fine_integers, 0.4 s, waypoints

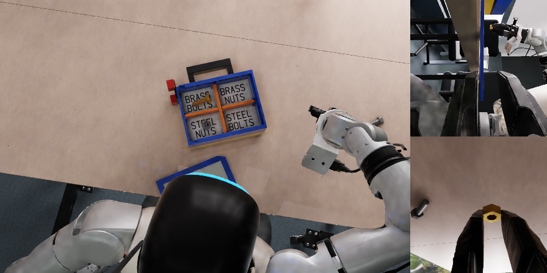R 310 -173 63, 31 -4 -95, 10 99 -1, 16. L 15 103 7, 79 -62 0, 0 0 100, 17. Camera 56 7 920, 17 6 -98, 30 -95 0
30980,-17303,6322,1438,28177,-366,1632,1521,10251,667,14516,7080,7072,1719

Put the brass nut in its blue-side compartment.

31561,-1846,10791,-5790,27628,1078,0,1508,10260,663,14525,7100,7067,1649
